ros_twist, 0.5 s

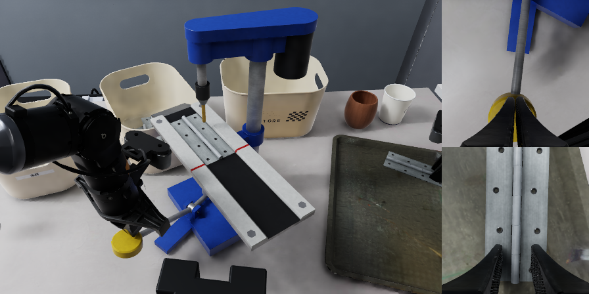R 396 -505 17, 18 27 -94, 81 -59 -1, 26. L 227 121 122, 10 -8 -99, -61 -80 0, 0. Camera -116 6 597, 73 -5 -68, -7 -100 0

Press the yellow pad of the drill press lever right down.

right_twist: {linear: {x: 0.004, y: -0.003, z: 0.007}, angular: {x: 0.00, y: -0.01, z: 0.01}}
right_gripper: {position: 0.000}
left_twist: {linear: {x: -0.025, y: 0.023, z: -0.089}, angular: {x: 0.00, y: 0.00, z: 0.00}}
left_gripper: {position: 0.000}
